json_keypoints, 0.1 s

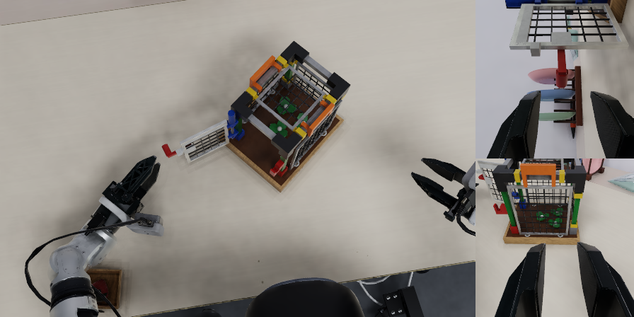R 268 -237 176, 69 67 -29, 70 -71 1, 25. L 339 186 83, 74 -67 1, -1 -2 -100, 40. Camera 81 62 938, 29 -2 -96, -8 -100 0
{"right": {"points": [185.8, -317.1, 210.8, 252.4, -221.0, 175.9, 283.7, -252.9, 176.2]}, "left": {"points": [250.2, 266.6, 82.2, 338.7, 185.3, 52.9, 339.1, 186.3, 113.0]}}

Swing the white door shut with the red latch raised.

{"right": {"points": [185.8, -317.0, 211.0, 252.3, -220.8, 175.8, 283.9, -253.2, 176.2]}, "left": {"points": [252.0, 265.0, 84.3, 340.3, 183.2, 56.1, 340.2, 184.4, 116.0]}}
